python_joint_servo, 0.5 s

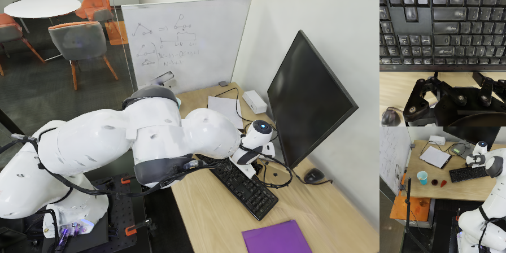R joints -23 55 25 -93 -31 148 -5, 706 4 10, 12 5 -99, -35 94 1, 88. Camera 265 -341 821, 24 62 -74, 95 -31 4
arm.servo_j([-0.409, 0.961, 0.442, -1.616, -0.547, 2.585, -0.084])
arm.gripper.move(0.088)

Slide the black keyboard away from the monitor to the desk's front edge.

arm.servo_j([-0.417, 0.846, 0.397, -1.771, -0.512, 2.523, 0.067])
